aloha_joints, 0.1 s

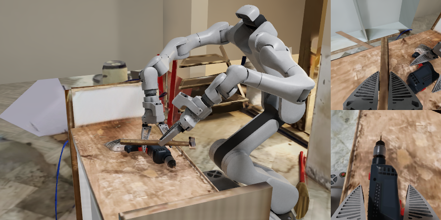R joints 30 1 -90 -53 28 -46 58, 544 172 57, -1 34 -94, 100 4 0, 118. L joints 48 71 -10 -113 -66 64 -15, 575 343 171, 62 -30 -72, -44 -90 0, 26. Camera 1035 1703 828, -31 -89 -34, -95 33 0
[0.830, 1.246, -0.175, -1.971, -1.147, 1.110, -0.263, 0.22, 0.516, 0.026, -1.575, -0.931, 0.496, -0.800, 1.004, 0.99]

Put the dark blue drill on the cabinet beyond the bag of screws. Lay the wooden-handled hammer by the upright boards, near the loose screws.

[0.765, 1.204, -0.116, -2.003, -1.184, 1.145, -0.179, 0.00, 0.557, 0.000, -1.562, -0.983, 0.508, -0.843, 1.028, 1.00]
